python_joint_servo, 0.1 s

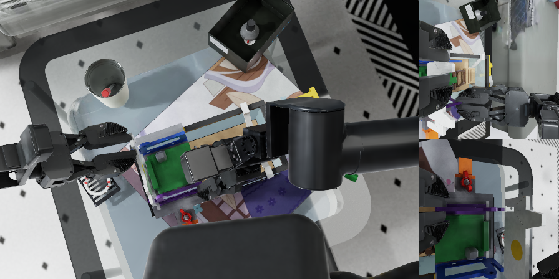R joints -37 -45 66 -138 -20 69 31, 260 -11 171, 0 50 -87, 100 0 0, 6. L joints -71 69 -101 -109 49 -4 -40, 353 95 261, -2 -86 -50, -100 0 3, 19. Camera 130 16 1174, 20 -7 -98, -33 -94 0
right.servo_j([-0.638, -0.785, 1.158, -2.401, -0.343, 1.209, 0.548])
right.gripper.move(0.006)
left.servo_j([-1.245, 1.210, -1.763, -1.898, 0.863, -0.076, -0.703])
left.gripper.move(0.019)

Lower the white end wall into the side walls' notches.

right.gripper.move(0.000)
left.servo_j([-1.237, 1.202, -1.761, -1.894, 0.861, -0.073, -0.696])
left.gripper.move(0.000)
